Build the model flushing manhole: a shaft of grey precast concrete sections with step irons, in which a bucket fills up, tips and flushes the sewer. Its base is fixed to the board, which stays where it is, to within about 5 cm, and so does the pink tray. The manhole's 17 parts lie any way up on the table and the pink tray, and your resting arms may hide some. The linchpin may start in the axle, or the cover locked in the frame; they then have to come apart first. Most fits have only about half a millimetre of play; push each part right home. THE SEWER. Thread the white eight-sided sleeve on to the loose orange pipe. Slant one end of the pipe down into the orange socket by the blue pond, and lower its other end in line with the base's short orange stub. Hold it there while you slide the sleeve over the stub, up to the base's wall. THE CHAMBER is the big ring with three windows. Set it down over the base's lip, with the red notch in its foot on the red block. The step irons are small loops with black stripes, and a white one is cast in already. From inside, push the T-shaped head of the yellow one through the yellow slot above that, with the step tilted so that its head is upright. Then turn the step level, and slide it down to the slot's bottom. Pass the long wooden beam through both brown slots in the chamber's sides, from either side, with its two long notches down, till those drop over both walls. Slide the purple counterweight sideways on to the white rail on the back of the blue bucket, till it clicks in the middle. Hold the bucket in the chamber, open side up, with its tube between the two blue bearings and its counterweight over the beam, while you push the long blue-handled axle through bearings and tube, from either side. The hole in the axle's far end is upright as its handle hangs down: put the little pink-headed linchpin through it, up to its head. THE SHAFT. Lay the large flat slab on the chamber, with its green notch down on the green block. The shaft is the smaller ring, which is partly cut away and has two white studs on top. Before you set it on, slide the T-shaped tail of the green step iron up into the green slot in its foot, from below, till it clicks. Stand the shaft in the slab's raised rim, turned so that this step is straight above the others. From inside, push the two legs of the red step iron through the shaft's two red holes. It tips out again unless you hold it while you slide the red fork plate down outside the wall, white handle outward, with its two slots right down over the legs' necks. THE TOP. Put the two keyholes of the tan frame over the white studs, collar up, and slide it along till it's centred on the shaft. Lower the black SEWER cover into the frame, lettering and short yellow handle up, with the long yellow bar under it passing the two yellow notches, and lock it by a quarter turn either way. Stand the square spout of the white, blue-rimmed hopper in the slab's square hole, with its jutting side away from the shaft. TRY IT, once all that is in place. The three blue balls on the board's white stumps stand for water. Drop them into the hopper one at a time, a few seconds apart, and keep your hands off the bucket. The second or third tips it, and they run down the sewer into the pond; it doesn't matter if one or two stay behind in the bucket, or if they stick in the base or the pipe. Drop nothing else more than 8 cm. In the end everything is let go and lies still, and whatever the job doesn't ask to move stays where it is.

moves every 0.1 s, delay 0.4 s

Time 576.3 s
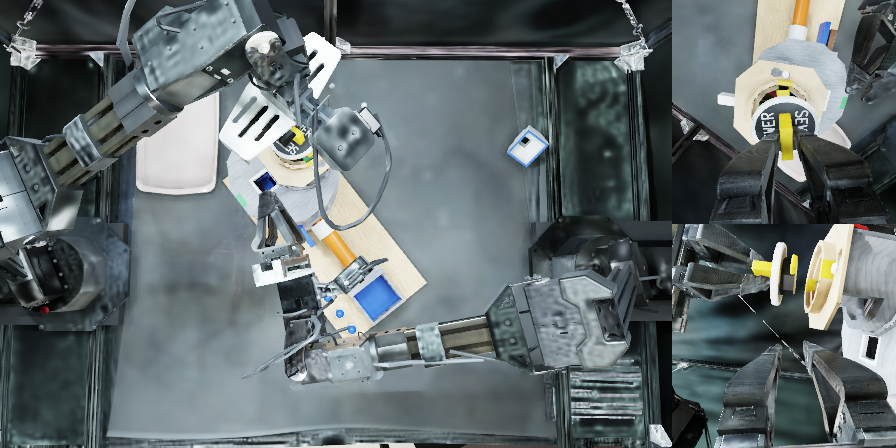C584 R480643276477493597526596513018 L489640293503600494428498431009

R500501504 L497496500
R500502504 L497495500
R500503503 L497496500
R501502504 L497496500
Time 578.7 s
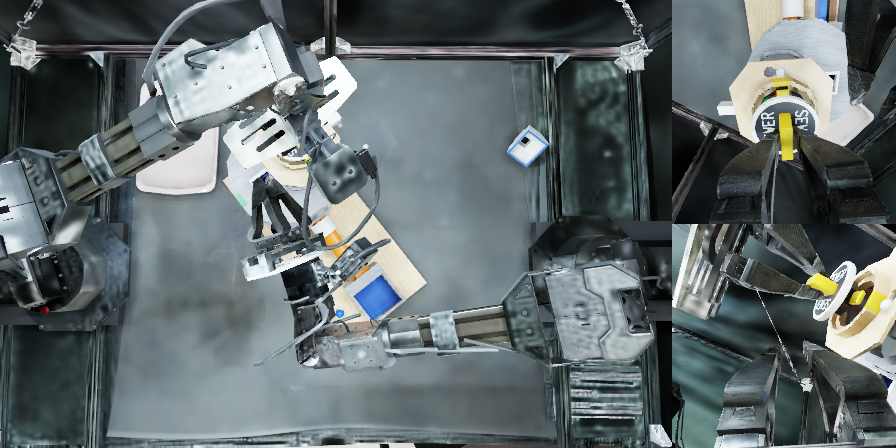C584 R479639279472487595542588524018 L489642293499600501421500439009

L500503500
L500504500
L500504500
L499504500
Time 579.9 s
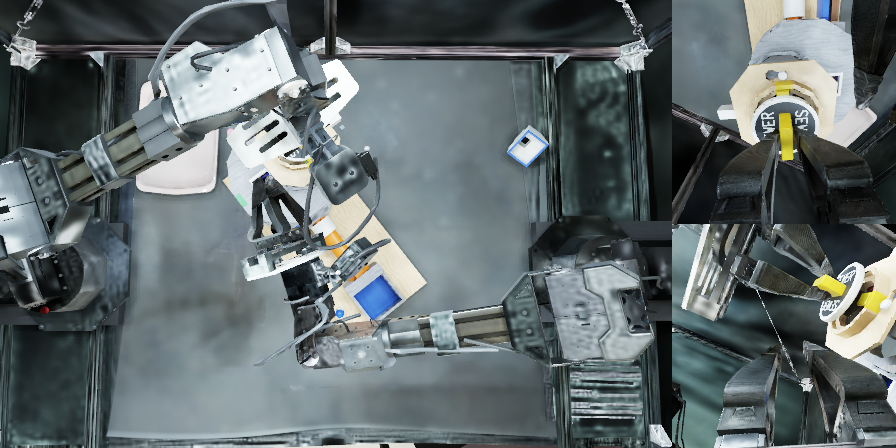C584 R479639279472487595542588524018 L490644293499600501421500439009

hold
hold
hold
hold
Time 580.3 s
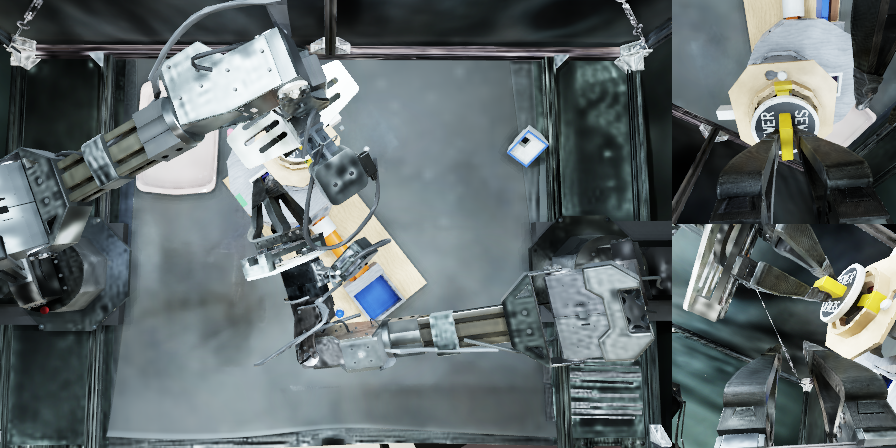C584 R479639279472487595542588524018 L490644293499600501421499439009

L500501500
L500502500
L500503500
L500503500
L500502500
L500502500
L500502501
L500503501
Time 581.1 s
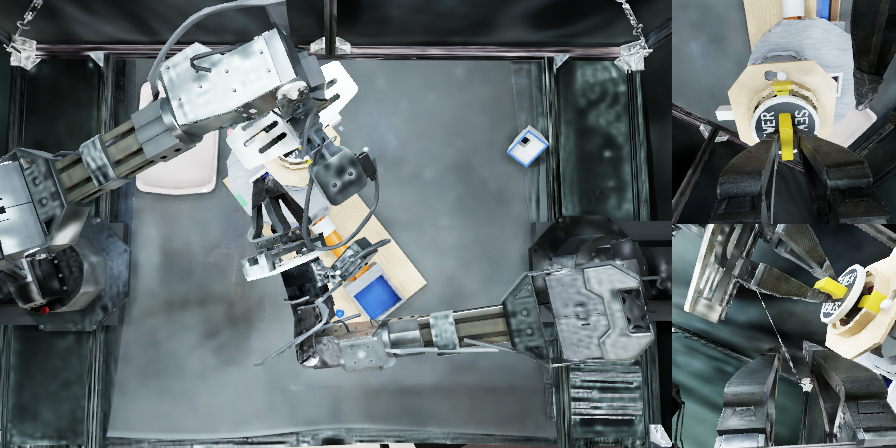C584 R479639279472487595542588524018 L489645293499600501421500439009

L500503501
L501503500
L501502500
L501503500
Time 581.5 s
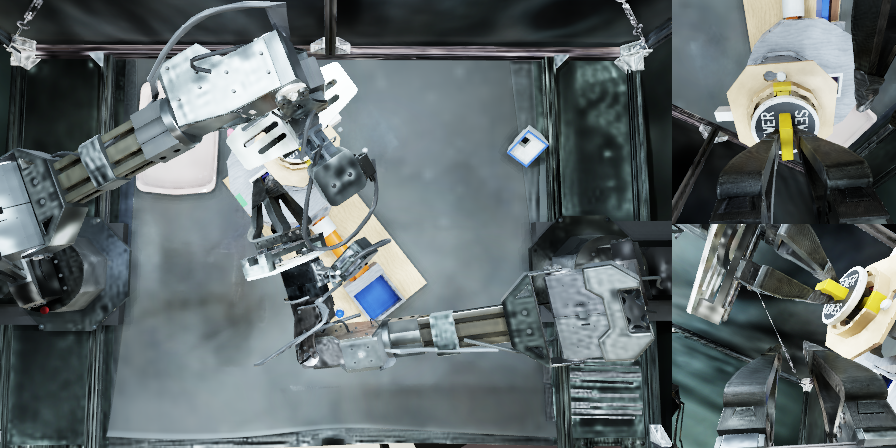C584 R479639279472487595542588524018 L489645293499600501421500439009

L500503501
L500503501
L501502500
hold
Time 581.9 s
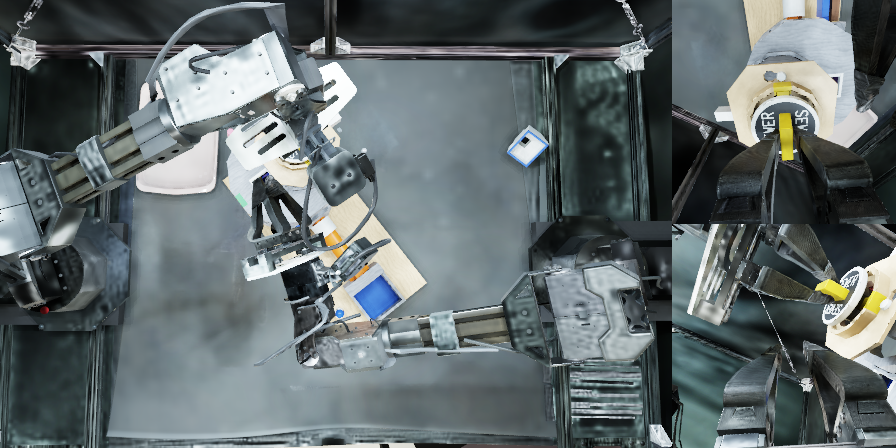C584 R479639279472487595542588524018 L489645293499600501421500439009

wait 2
L500504501
L500506500
L500508500
L500507500
L500504500
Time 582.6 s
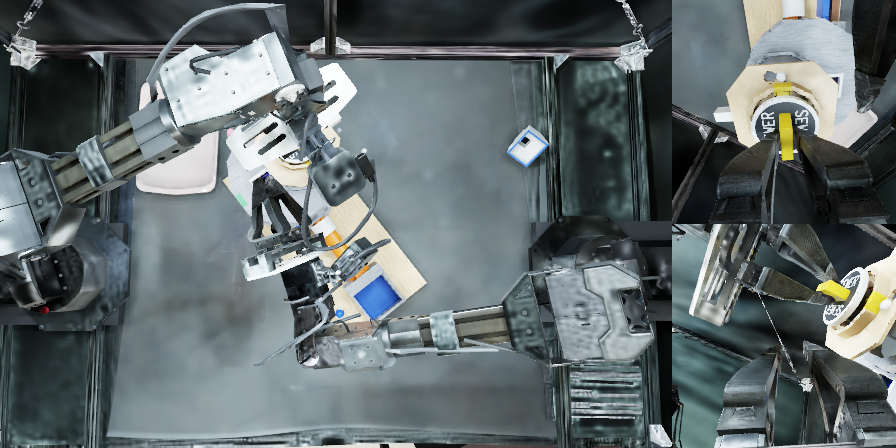C584 R479639279472487595542588524018 L489646293499600501421500439009

hold
hold
hold
hold
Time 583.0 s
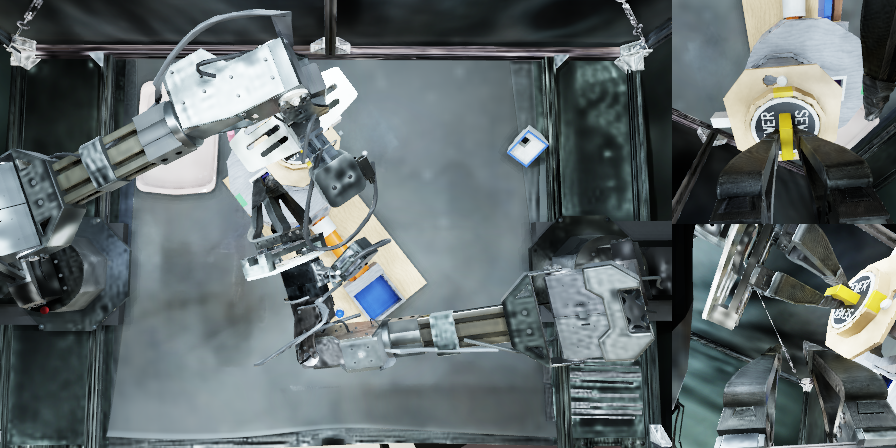C584 R479639279472487595542588524018 L489648293499600501420500439009

L500501500500507500491
L500501500500514500491
L500501501500520500491
L500501501500523501491
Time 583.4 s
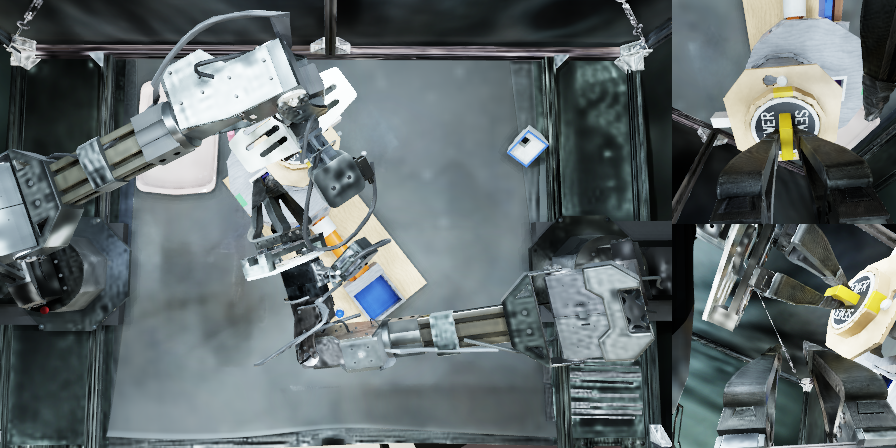C584 R479639279472487595542588524018 L489648293499600501420500439009

L499500501500525501491
L499501501500525500491
L499500501500525500491
L499501501500525500491
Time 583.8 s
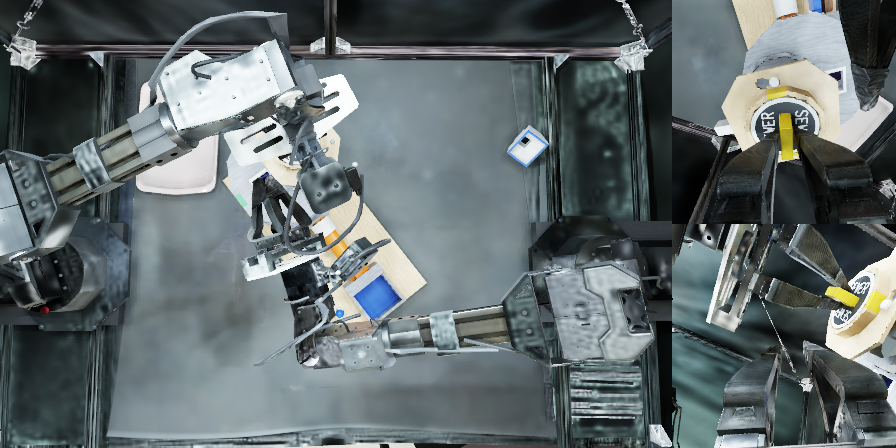C584 R479639279472487595542588524018 L489648293499600501409500459009

L500501501500525500491
L499501501500525500491
L499501501500524500491
L499500501499524501491
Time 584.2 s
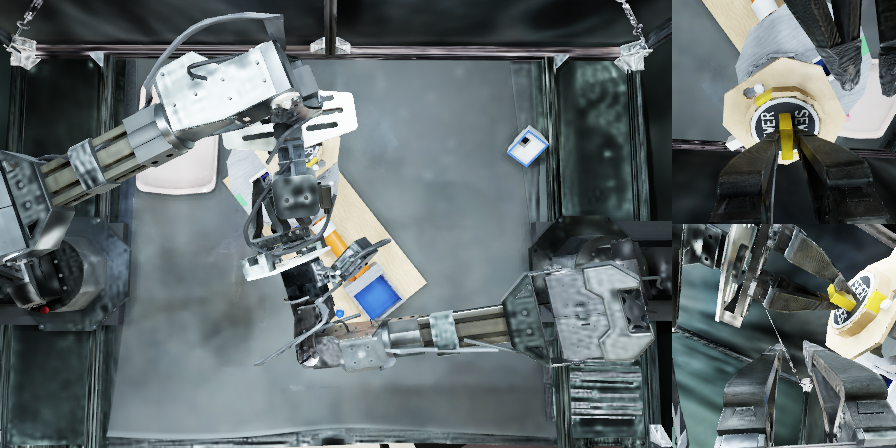C584 R479639279472487595542588524018 L490648293500600502400500492009

L500500501499525501491
L500500501499525501491
L500500501500524500491
L500500501500524500491
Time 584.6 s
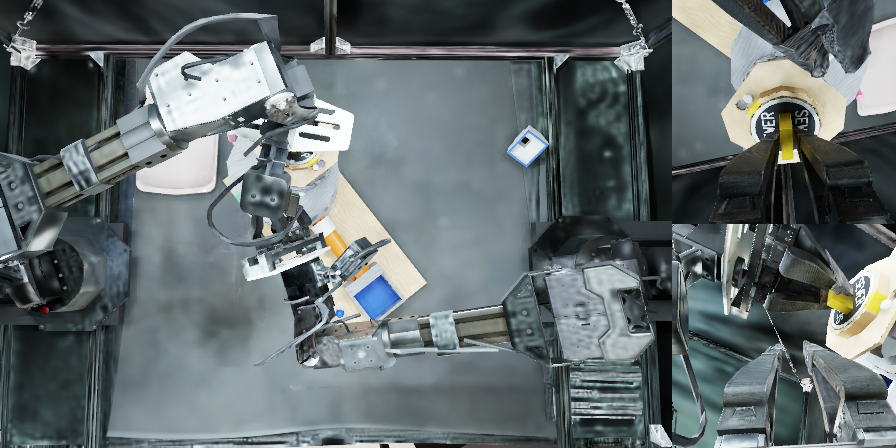C584 R479639279472487595542588524018 L490648293501600502403500525009

L499501501499525500491
L499501501499525500491
L499501502499522500491
L499500501500519500491
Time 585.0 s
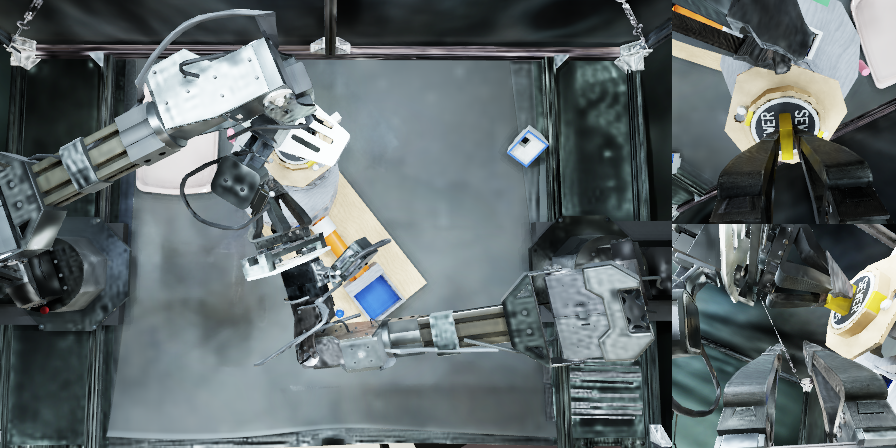C584 R479639279472487595542588524018 L490648293501600502416500555009

L499500501500511501491
L499501500500504501491
hold
hold
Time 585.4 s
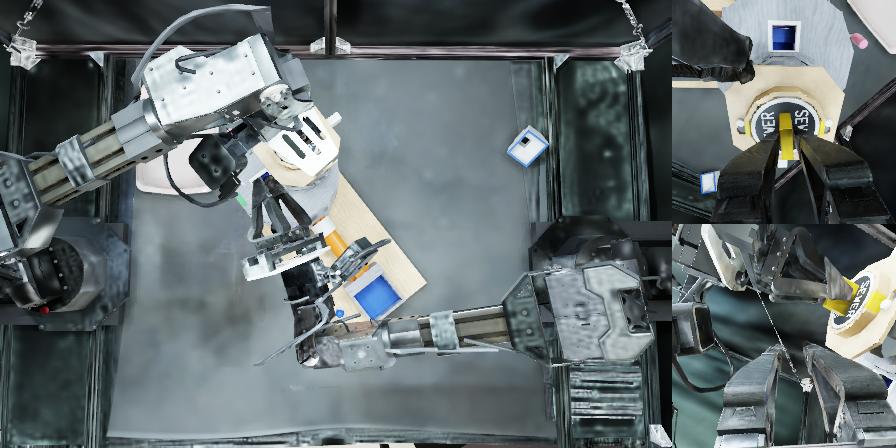C584 R479639279472487595542588524018 L490648293502600501437500577009

hold
hold
hold
L500501500499500500516
